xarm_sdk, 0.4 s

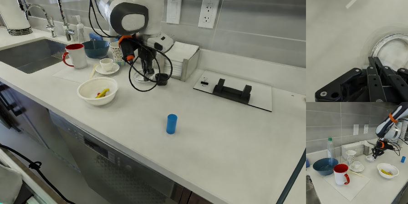R 581 -84 35, 12 14 -98, 66 73 18, 2. Camera 76 -417 383, 67 39 -63, 51 -86 1
arm.set_servo_cartesian([581.3, -84.2, 35.2, 169.4, -0.3, 138.0])
arm.set_gripper_position(19)

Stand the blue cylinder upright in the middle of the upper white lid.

arm.set_servo_cartesian([581.3, -84.5, 35.0, 169.5, -0.3, 138.1])
arm.set_gripper_position(487)
